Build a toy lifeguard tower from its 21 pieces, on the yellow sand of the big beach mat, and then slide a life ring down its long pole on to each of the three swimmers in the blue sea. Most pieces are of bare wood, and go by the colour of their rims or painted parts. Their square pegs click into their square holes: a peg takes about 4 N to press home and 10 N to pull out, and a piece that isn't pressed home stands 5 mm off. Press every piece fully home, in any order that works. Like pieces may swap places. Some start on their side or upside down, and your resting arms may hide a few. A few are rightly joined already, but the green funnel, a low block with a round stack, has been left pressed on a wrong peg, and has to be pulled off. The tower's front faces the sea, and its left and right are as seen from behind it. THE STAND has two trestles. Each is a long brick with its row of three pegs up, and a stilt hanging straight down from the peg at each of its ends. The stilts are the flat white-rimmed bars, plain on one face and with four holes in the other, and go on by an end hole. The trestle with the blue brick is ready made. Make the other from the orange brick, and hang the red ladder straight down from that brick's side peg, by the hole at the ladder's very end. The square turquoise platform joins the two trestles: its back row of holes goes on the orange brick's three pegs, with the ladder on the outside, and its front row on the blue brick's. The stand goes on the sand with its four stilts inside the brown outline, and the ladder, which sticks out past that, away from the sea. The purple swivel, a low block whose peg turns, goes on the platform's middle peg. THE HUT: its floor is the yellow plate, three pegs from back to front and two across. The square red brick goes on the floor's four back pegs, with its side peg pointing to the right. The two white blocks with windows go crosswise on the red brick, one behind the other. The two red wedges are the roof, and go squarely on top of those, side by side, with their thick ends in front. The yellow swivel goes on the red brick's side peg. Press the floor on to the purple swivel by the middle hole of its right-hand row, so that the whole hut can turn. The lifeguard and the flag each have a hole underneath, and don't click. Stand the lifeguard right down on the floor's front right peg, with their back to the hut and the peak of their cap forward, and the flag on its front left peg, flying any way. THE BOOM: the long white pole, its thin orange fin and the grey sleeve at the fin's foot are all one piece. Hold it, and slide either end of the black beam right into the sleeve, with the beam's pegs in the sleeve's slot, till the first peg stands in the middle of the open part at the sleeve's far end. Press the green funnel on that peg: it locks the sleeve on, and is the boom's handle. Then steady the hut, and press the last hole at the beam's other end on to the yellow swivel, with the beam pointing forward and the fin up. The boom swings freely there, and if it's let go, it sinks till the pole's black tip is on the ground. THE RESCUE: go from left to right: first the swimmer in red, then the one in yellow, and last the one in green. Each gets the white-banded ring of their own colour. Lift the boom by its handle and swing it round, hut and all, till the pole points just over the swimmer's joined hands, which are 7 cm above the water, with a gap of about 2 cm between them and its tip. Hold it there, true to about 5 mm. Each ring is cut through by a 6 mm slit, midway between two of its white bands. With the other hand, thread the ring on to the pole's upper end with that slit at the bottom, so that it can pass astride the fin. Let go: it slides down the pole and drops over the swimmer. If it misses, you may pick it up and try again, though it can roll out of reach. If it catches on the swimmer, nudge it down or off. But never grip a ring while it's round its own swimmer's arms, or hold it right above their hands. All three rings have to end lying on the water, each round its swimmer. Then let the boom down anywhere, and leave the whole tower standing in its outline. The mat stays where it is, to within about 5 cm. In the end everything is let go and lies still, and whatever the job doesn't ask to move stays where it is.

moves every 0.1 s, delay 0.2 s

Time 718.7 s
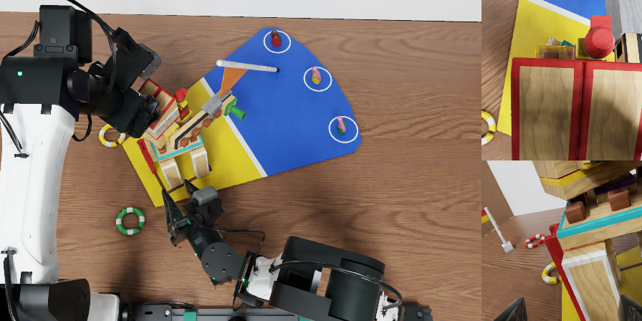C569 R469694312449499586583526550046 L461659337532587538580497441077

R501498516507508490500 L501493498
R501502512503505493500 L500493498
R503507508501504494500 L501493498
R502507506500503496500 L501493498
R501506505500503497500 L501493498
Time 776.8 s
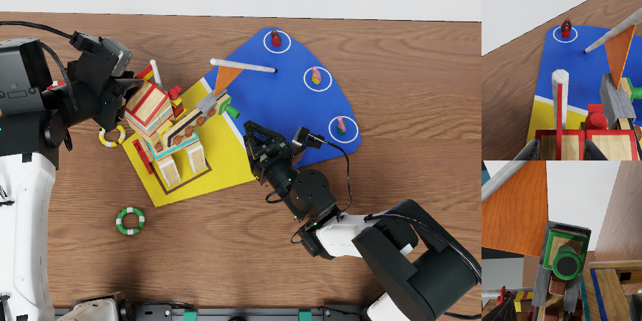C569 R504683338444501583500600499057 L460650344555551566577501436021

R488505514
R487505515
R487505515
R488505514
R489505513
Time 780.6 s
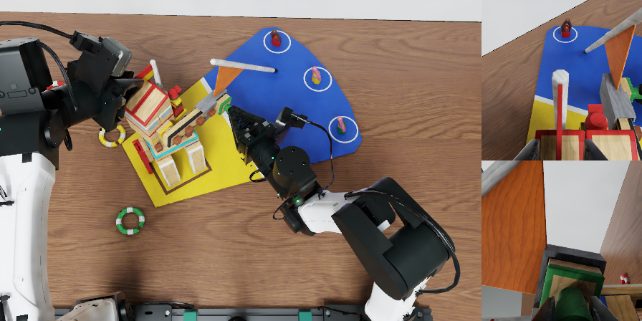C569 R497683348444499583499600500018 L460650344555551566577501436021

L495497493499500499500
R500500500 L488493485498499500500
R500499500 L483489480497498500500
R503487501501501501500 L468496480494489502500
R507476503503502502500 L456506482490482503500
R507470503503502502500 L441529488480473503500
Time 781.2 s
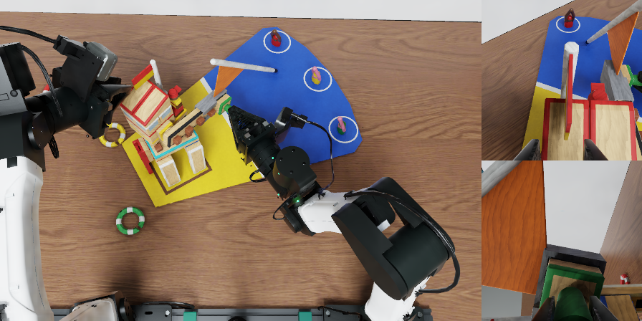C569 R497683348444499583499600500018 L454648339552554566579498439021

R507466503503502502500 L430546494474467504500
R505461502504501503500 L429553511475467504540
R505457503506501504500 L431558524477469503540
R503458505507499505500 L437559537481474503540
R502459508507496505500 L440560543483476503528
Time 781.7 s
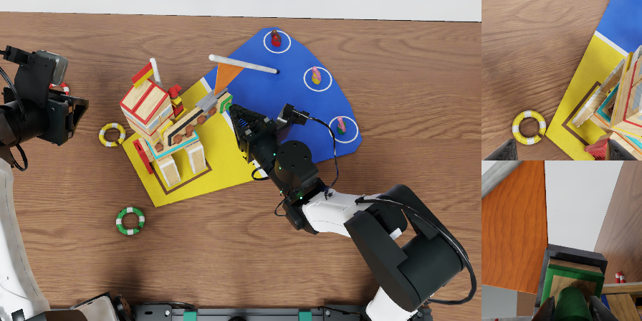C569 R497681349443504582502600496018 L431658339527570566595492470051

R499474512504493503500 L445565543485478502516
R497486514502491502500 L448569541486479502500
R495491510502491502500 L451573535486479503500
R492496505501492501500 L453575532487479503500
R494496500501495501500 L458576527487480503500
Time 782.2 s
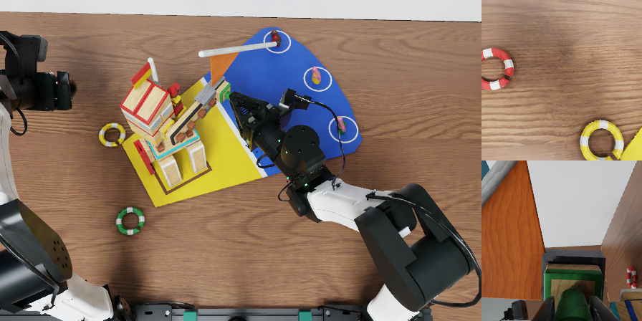C569 R497676353437501578500600498018 L410681359507581558600494496088

R497494499501497501500 L464577524488482503500
R498494500 L472562518491486503500
R499494500 L480546514494489503500
R499493500 L488525509497493503500
R499494500 L492512507499495502500
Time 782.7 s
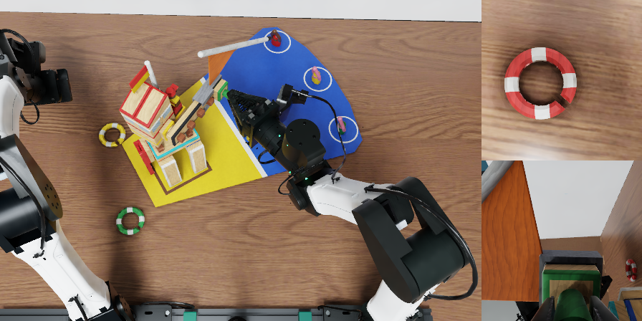C569 R496677354434502575500600498018 L396707372493587550599499515088

R499493500 L497510503498496501500
R499494500 L499513501497497500500
R499493500 L500515499497497500500
R499494500 L500515499497498500500
R499494500 L501516499496498500500
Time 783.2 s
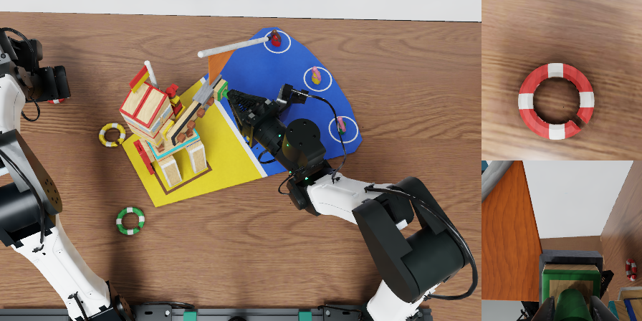C569 R496677354433502575500600498018 L394708374490585551598501519088

R499494500 L502517497495498500500
R499494500 L501517497495498500500
R499494500 L501517497496498500500
R499494500 L501517498496498499500
R499494500 L502517497495498499500
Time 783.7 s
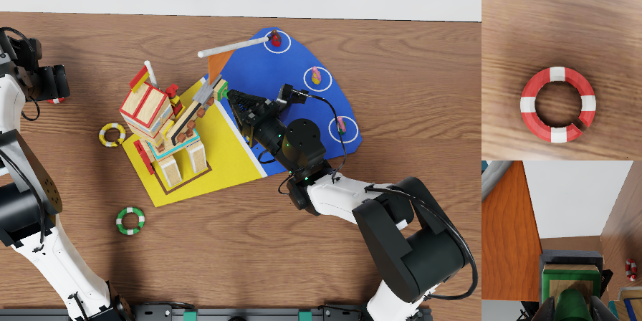C569 R496677354433502575500600498018 L393707375489585552598501519088

R499494500 L502517497495498499500
R499495500 L502517497495498499500
R499496499 L502517497496498499500
R499497499 L502517497495498499500
R499497499 L502517497495498499500
R499497499 L502517497495498499500
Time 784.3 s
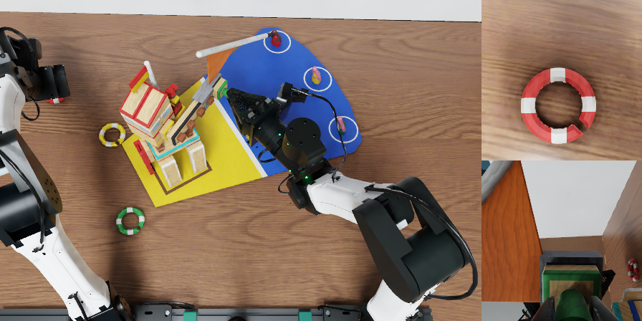C569 R496676354433501574500600499018 L393707375489585552598501519088

R499497499 L502517498496498499500
R499497499 L502517498496498499500
R500497499 L502517497495498499500
R499497499 L502517497495498499500
R499497499 L502517497495498499500
R500497499 L502517497495498499500
R500498499 L502517497495498499500
R500498499 L502517497495498499500
R500498499 L502517497495498499500
R500498499 L501515497496498499500
R500498499 L500514499497499500500
R500498499 L499512502
R500498499 L498517507
R500498499 L496521511500499500500
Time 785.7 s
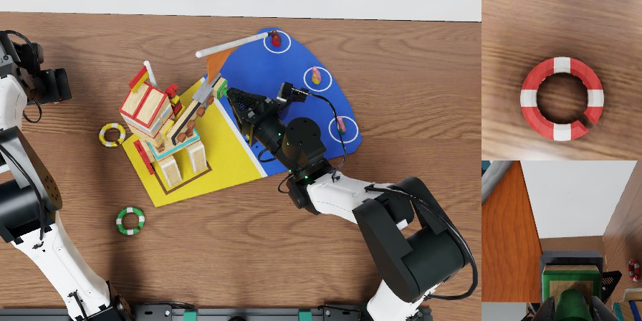C569 R496676354433501574500600499018 L393711374488587548598501521088

R500498499 L496523513
R499498499 L497523513
R500498499 L498519512
R500498499 L500515511
R500498499 L501509509
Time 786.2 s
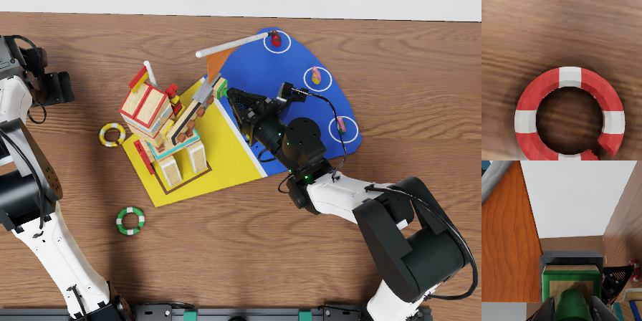C569 R496676354433501574500600499018 L391720377488587547597501523088

R500498499 L502504507
R500498499 L502501506
R500498499 L502500505
R500498499 L502501505
R500498499 L503502504
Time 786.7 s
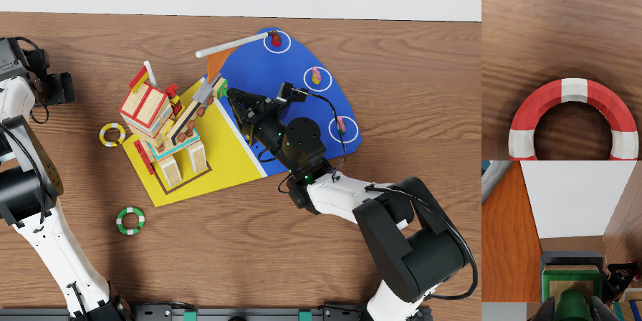C569 R496676354433501574500600499018 L390723379488587547597501523088

L503502504
L503502504
L503502504
L503502504
L503502504
L503502504
L503502503
L503502503
L503502502
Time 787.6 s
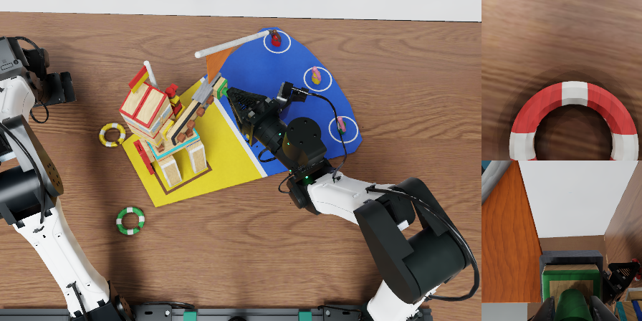C569 R496675354433500574499600499018 L390723379488587547597501523088

L502502502
L502502502
L502502501
L501501501
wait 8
L500500500500500500460
L500500500500500500460
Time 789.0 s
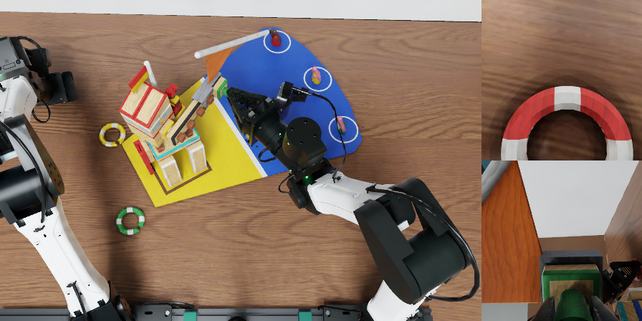C569 R496675354433500574499600499018 L391723380488587548597501522088

L500500500500500500460
L500500500500500500460
L500500500500500500460
L500500500500500500460
hold
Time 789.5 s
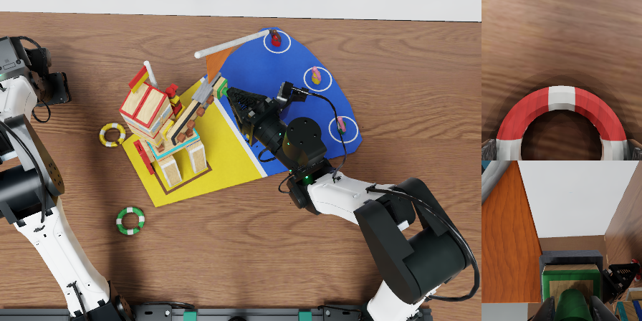C569 R496675354433500574499600499018 L391723380488587548597501522060

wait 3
L499481503502500502490
L497463507505500503490
L496452502504501503490
L494445495504502502490
L507449477501512502490
L519453465500522503490
L534464447500534502490
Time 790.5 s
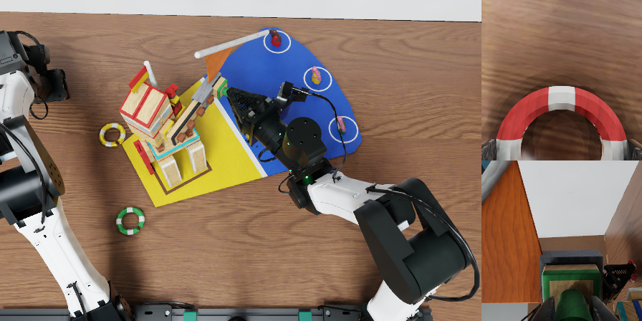C569 R496675354433500574499600499018 L392719379489588546598501521060

L543479434499542501490
L551489428501546500490
L555491429504548499490
L558490433508547499490
L558490436512546498490
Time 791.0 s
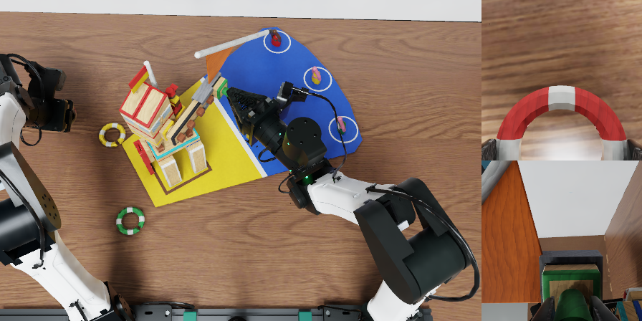C569 R496675354433500574499600499018 L405713355507591542598501480060

L551495448513539498490
L544500459513533498490
L530512474509522497490
L519521484506514496490
L511522490504507496490
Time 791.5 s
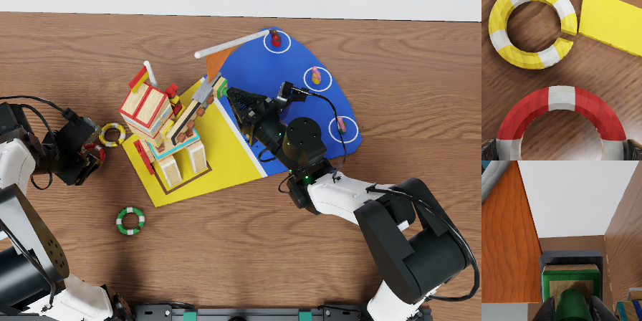C569 R496675354433500574499600499018 L423715333529587539578502437060

L509524490501504496490
L508520489499502495490
L507514490499501496490
L507508491500501496490
L507505490500501496490
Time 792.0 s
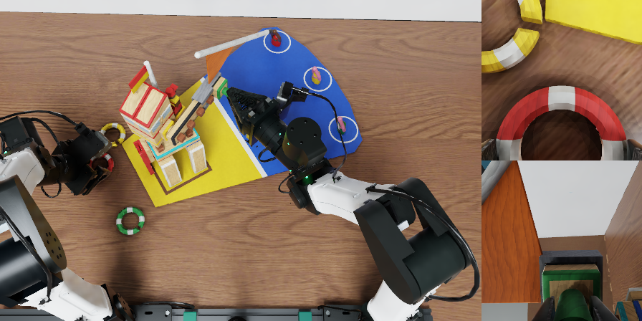C569 R496675354433500574499600499018 L425723332532586540572505431060

L507503490500501496490
L506503491500501496490
L506503491500501496490
L506503491500501496490
L506502491500501496490
L506502491500500496490
L506502491500500496490
L506502491500500496490
L506502491500500496490
L506502491500500496490
L506502491500501496490
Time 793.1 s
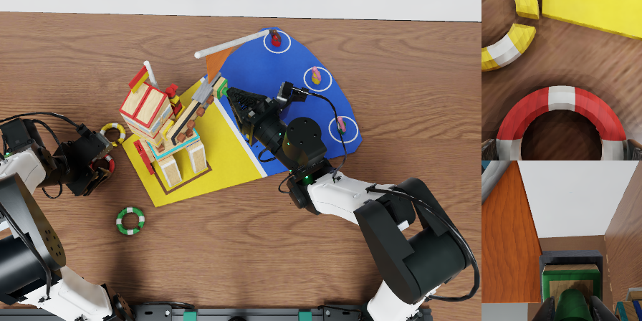C569 R496675354433500574499600499018 L425724332533586540572505431060

L506502492499501497490
L505502493
L504502494
L504503493
L504503493
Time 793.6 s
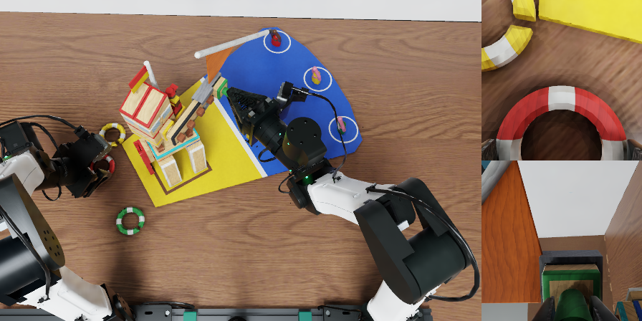C569 R496675354433500574499600499018 L425724331535584542572504431060

L504502494
L503503494
L503502495
L500499501500500501490
L497495507502500502490
L497500506501500500515
L497505505500500499515
L497505505500500500513
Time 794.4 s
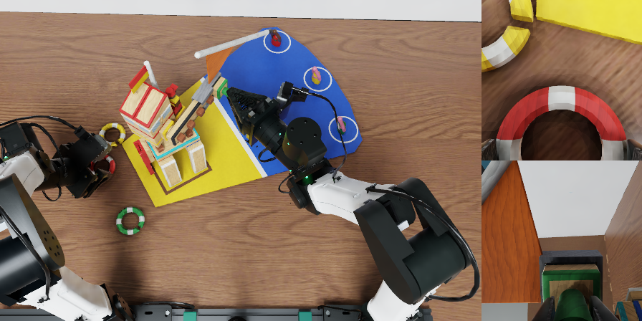C569 R496675354433500574499600499018 L425724331536584542572504431060

L496501506
L493492504
L491483503502500503500
L487474500503500503500
L482466498503499504500
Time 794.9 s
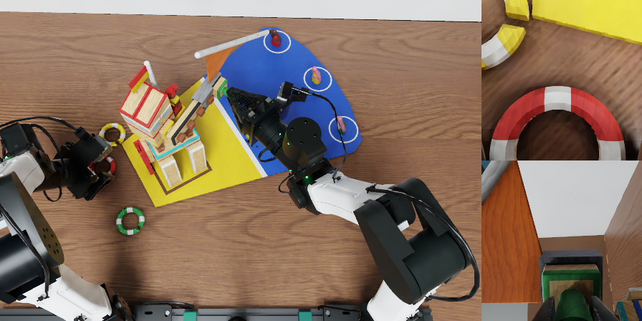C569 R496675354433500574499600499018 L426724330537583541572502431073

L482467506495497504500
L485472514487495505500
L489478523475488509500
L494486527464481512500
L498486526459475521500
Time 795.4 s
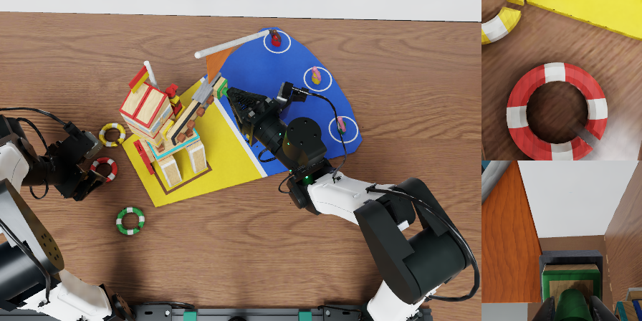C569 R496675354433500574499600499018 L424716327538588529574490434073

L496482525460472530500
L493479522468473536515
L491479521476476538515
L487486514487482531508
L486492512495487524500
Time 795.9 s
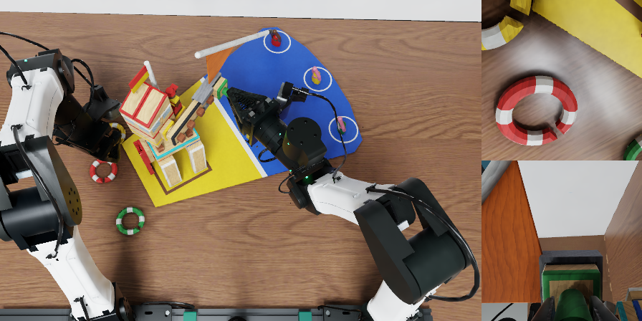C569 R496675354433500574499600499018 L430709333513597481589480460084

L484498505500491516500
L483502501503494511500
L487506498502496507500
L491506494500498505500
L491498499502498505500
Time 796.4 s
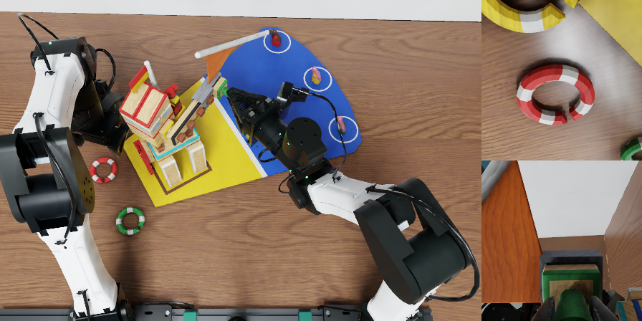C569 R496675354433500574499600499018 L428710334496596474596496472088

L492494502503498505500
L492492504503498505500
L492492504504499505500
L492492504504499504500
L492491504503499504500
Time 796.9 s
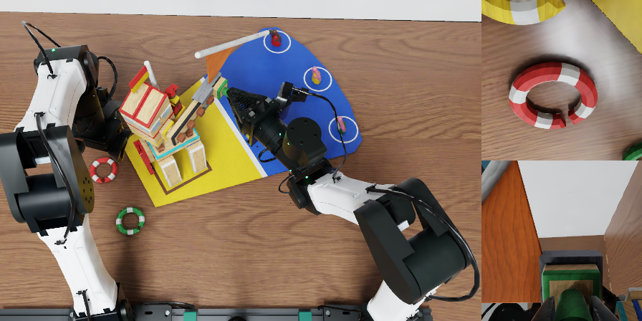C569 R496675354433500574499600499018 L428712332496596472596496473088

L492490504504499504500
L492490506504499504500
L492490505504499504500
L492490505504499504500
L492490505504499504500
L492490505504499504500
L492490505504499504500
L492490505504499504500
L492490505504499504500
L493490505504499504500
L494490505504499504500
L495491505504500503500
L496491505503500503500
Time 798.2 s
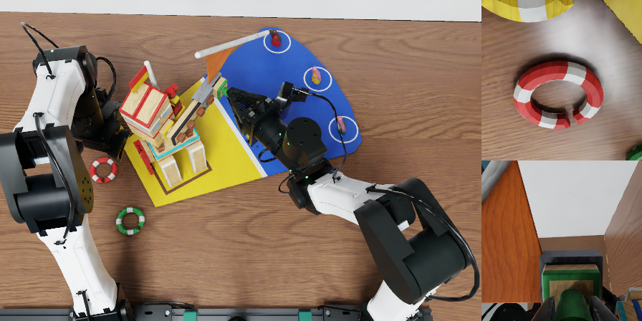C569 R496675354433500574499600499018 L427712332495596472596497474088

L496492505503500503500
L497492505503500503500
L497492505504500502500
L497492505503499502500
L498492505503499502500
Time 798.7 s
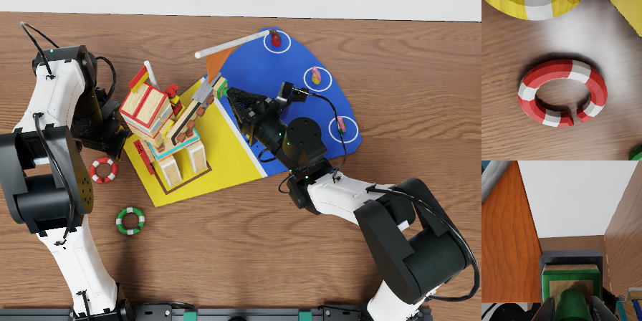C569 R496675354433500574499600499018 L427712332494596472597498474088

L498492505503500502500
L498496504504497502500
L498500503503495502500
L499508497502491502500
L500516493501488502500
L500519490501489501500
L500519491501491501500
L501515494501494501500
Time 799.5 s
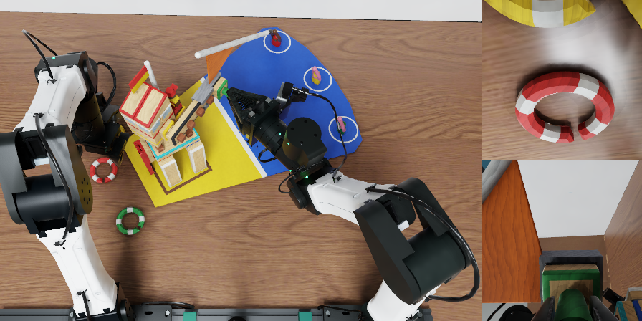C569 R496675354433500574499600499018 L426717331494596472598501481088

L501511496502496500500
L501506499
L501502499
hold
L501498502
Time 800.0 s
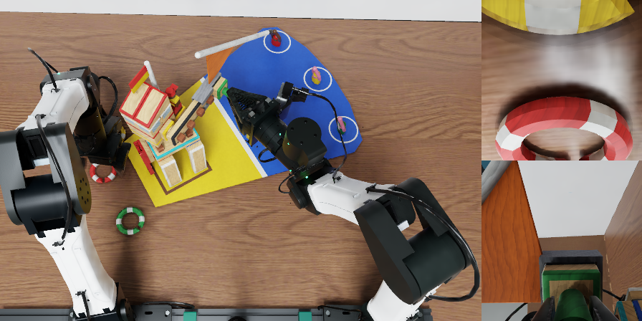C569 R496675354433500574499600499018 L426724328495596472599502487088

L501498502
L501497502
L501497502
L501497502
L501497502
L501497502
L501497502
L501497502
L500497501
L500498501
hold
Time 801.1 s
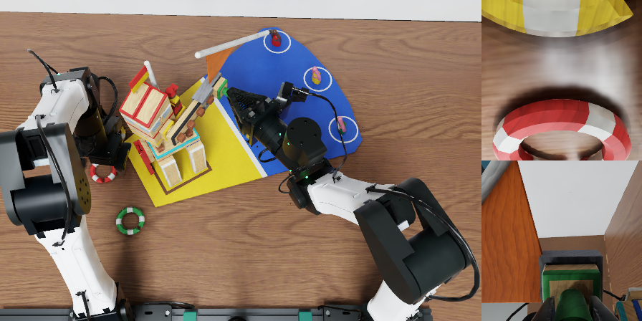C569 R496675354433500574499600499018 L426724328495596473599501488088

hold
L500500500500500500460
L500500500500501500460
L500500500500500500460
L500500500500500500460
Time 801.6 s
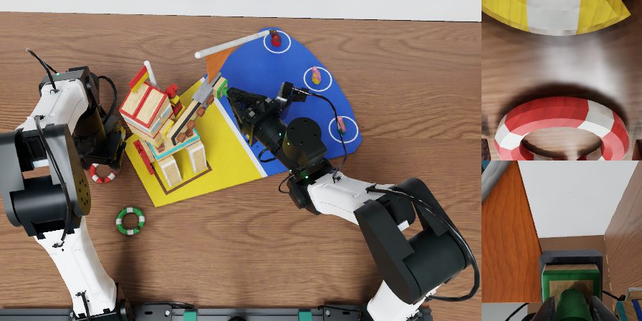C569 R496675354433500574499600499018 L426724328495596473599501488064

L500500500500501500460
L500500500500501500460
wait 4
L499487504502501501490
L499474508505501502490
L498461512507501502490
L498454514508501502490
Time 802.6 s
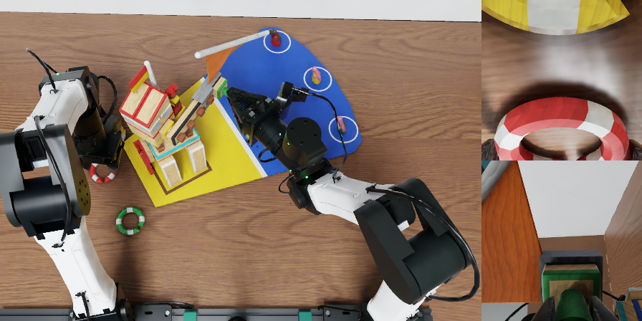C569 R496675354433500574499600499018 L426723328495596474599502488060

L496448529516501502490
L495445539523501501490
L496435549532503501490
L496427554537504501490
L497418553539505501490
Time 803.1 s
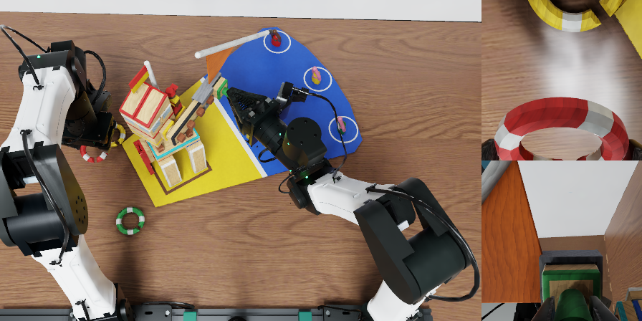C569 R496675354433500574499600499018 L426705337494600492599505488060

L499414547538506502490
L502412538536507502490
L503410532535508503490
L505407523534509504490
L506405517534509505490
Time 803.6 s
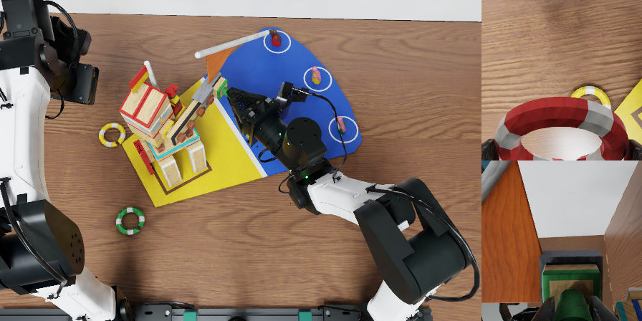C569 R496675354433500574499600499018 L425673356493589545598513488060

L508403508532509506490
L509403503532509506490
L512405496530509507490
L515408490529509507490
L531434488521512506490
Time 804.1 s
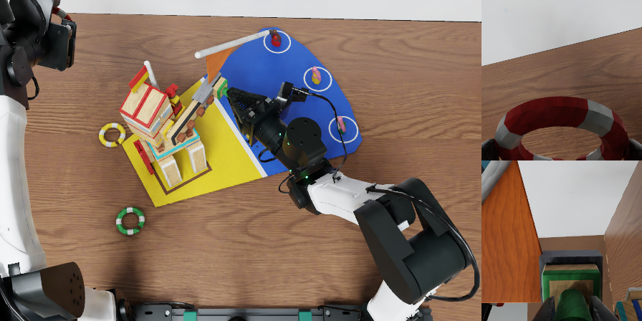C569 R496675354433500574499600499018 L427635362495559581596524488060

L546458488514515504490
L563491487503518501490
L576518488495520499490
L578535484490521499490
L577540480488521499490
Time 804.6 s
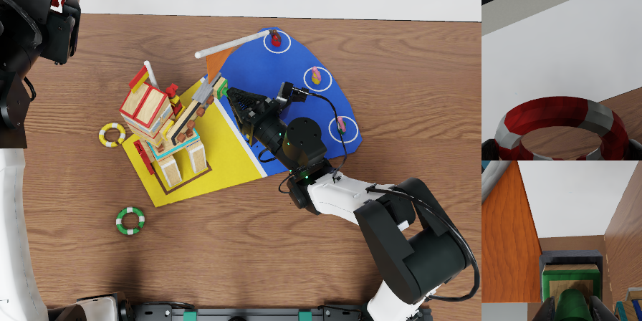C569 R496675354433500574499600499018 L442613354508537593593532480060

L570539475489519500490
L567535472491518500490
L551532481493513500490
L538528493495509500490
L522528509494503501490
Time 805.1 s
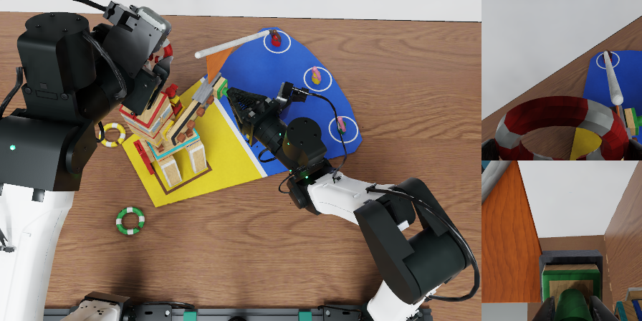C569 R496675354433500574499600499018 L473627341534548581582528449060

L513531518493501502490
L507525519494499502490
L505522515494499502490
L505515509496499501490
L505511507497500501490
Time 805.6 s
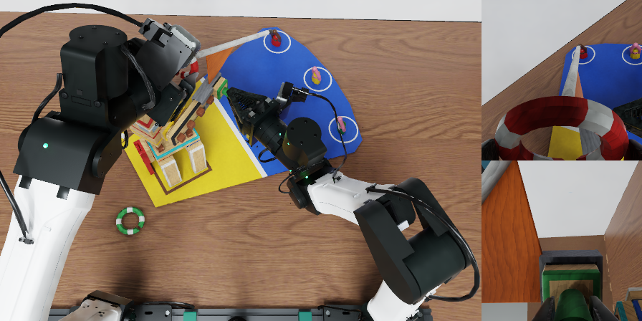C569 R496675354433500574499600499018 L479634342538551577578526444060

L505511507497500501490
L505510507497500501490
L505510507497500501490
L505510507497500501490
L505510507497500501490
L505510507497500501490
L504509506
L502505504
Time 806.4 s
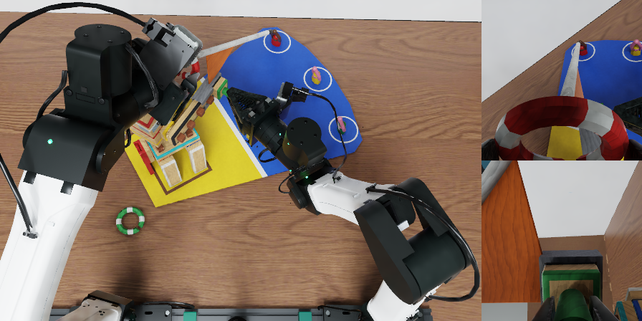C569 R496675354433500574499600499018 L480636343538552576578526443060

hold
hold
hold
R500498500501499500500 L503502505499500499490
R501496500501498501500 L505505509
R501496499 L507508513498499499490
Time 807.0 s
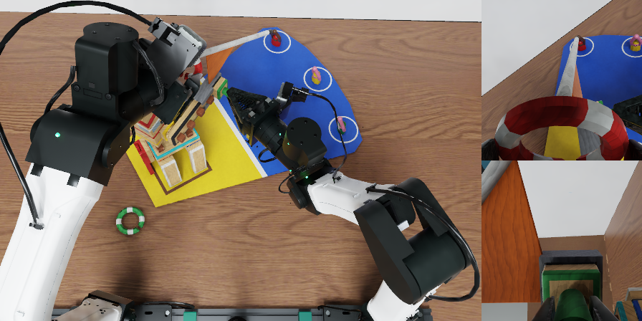C569 R496675354433500574499600499018 L480638344537554575578525443060

R500496500 L508508514498498499490
R500496500 L507509514
R501496500 L506507513
R500496500 L505508512
R500496500 L505513511
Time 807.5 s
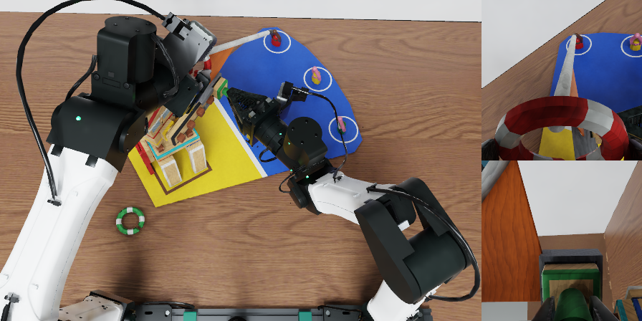C569 R496675354432500574499600499018 L484642349537556574579523443060

R501496500 L505519510
R500496500 L505521510
R500496500 L504516506
R501497500 L502511503
R500496500 L500507501
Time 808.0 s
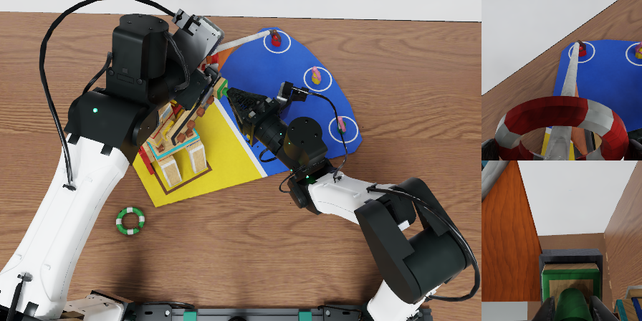C569 R496675354432500574499600499018 L486646353537555575579524444060

R500496500 L500505501
R500496500 L500506500
R500496500 L500506500
R501496500 L500506500
R500496500 L500506500
R500496500 L500506500
R500497500 L500505500
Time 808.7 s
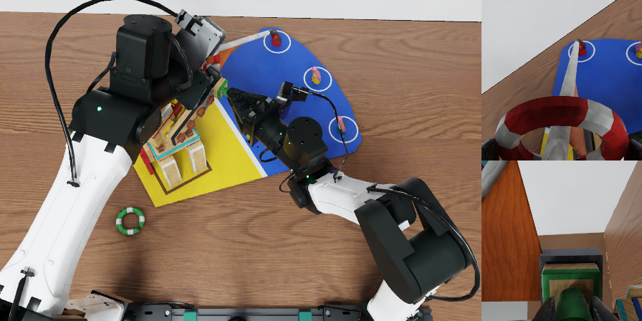C569 R496675354432500573499600499018 L487647354537555575580523444060

R500497500 L500503500
R501497500
R500497500
R500497500
R500497500
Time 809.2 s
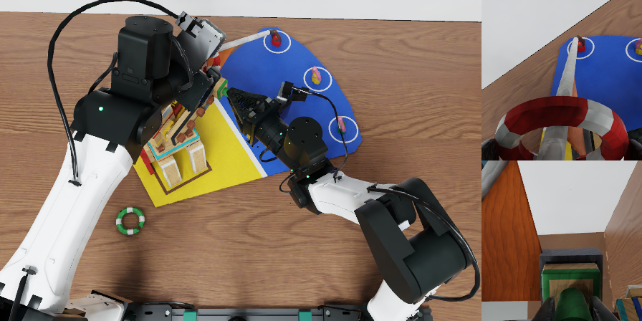C569 R496675354432500573499600499018 L487648354536556575580523444060

R500497500
R500497500
R500497500
R501497500
R501498500
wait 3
L499500500
L498501500
hold
hold
L498498500
L498498500
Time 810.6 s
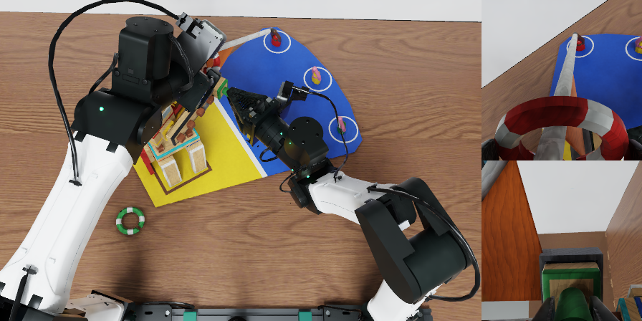C569 R496674354432500573499600500018 L487649354536556574579523444060

L499498500
L499498500
L499498500
L498498500
L498498500
L499498500
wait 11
L499499500500499500490
L497500501
L497500501
L497500501
L498500501
L498500501
L498500501
L498500501
L497500501
L498500501
L498500501
L498500501
L498500501
L498500501
L498500501
L498500501
hold
hold
hold
hold
L498500500
hold
hold
hold
